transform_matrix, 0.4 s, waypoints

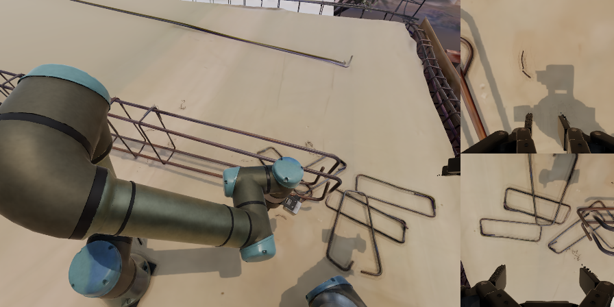R 378 -405 418, 48 2 -88, -3 100 1, 87. L 348 -21 58, 10 9 -99, -96 28 -7, 32. Camera 1 -1 800, 59 19 -79, 30 -95 0
right matrix: -0.877 -0.029 0.480 0.378 -0.023 1.000 0.020 -0.405 -0.481 0.006 -0.877 0.418; gripper: 0.087
left matrix: -0.268 -0.958 0.098 0.348 -0.957 0.276 0.087 -0.021 -0.111 -0.071 -0.991 0.058; gripper: 0.032

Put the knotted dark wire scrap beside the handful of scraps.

left matrix: -0.244 -0.958 0.153 0.363 -0.969 0.247 -0.002 -0.100 -0.036 -0.149 -0.988 0.045
